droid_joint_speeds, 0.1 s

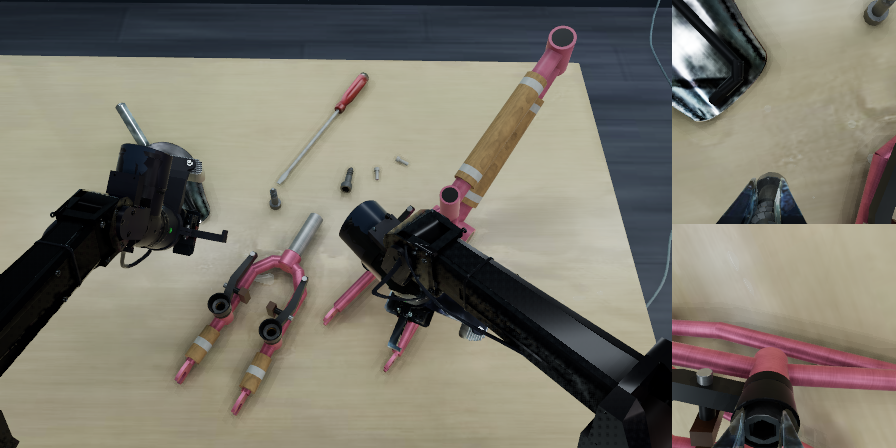R joints 39 102 85 -69 21 156, 307 -130 107, 25 -24 -94, -85 40 -33, 19. L joints -13 95 74 -40 -1 0, 404 217 111, 45 -9 -89, -20 -98 -1, 12. Camera -11 -6 849, 50 0 -86, 0 -100 0

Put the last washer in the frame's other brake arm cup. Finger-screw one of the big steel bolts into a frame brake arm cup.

[0.01, -0.02, -0.02, 0.02, 0.03, 0.16, 1.00, 0.00, 0.00, 0.00, 0.00, 0.00, 0.00, 1.00]
